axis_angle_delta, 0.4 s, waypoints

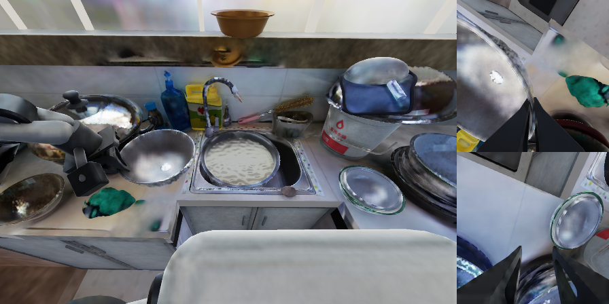R 170 -443 185, 31 12 -94, 89 32 33, 40. L 305 304 228, 16 -26 -95, -48 83 -31, 5. Base. Camera 64 60 533, 70 -1 -72, -1 -100 1

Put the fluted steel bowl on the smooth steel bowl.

right position: 0.0 0.0 0.0; rotation: 0.10 -0.15 -0.98 0.1; gripper: 4.0
left position: 11.7 -8.6 -1.0; rotation: 0.70 -0.10 -0.71 8.8; gripper: 0.0
base: 0.0 0.0 0.0
